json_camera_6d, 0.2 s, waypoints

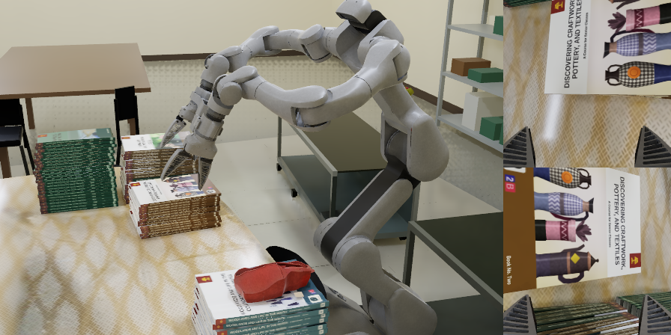R -259 -57 2131, -42 90 10, -84 -34 -43, 119. L -219 45 1882, -44 82 36, 84 24 48, 118. Camera 893, 0 -94 -34
{"right": {"position": [-0.259, -0.057, 2.131], "rotation": [0.351, 0.265, -0.898, -0.839, -0.337, -0.427], "gripper": 0.119}, "left": {"position": [-0.219, 0.045, 1.882], "rotation": [-0.308, -0.515, 0.800, 0.842, 0.245, 0.481], "gripper": 0.118}}

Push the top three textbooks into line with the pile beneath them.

{"done": true}
